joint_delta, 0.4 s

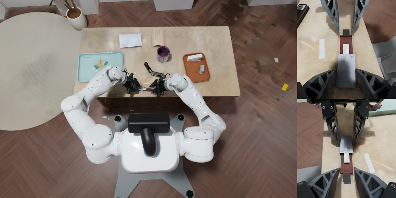R joints -68 -57 51 -89 3 24 56, 400 -14 30, 11 72 -69, 99 -15 0, 23. L joints 37 -48 -12 -75 -19 8 -58, 412 76 13, -8 -59 -81, -99 14 0, 30. Camera -39 -3 1189, 30 0 -95, -1 -100 -1

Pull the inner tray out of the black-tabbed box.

R522471479521484508501499 L500500500500500500500490
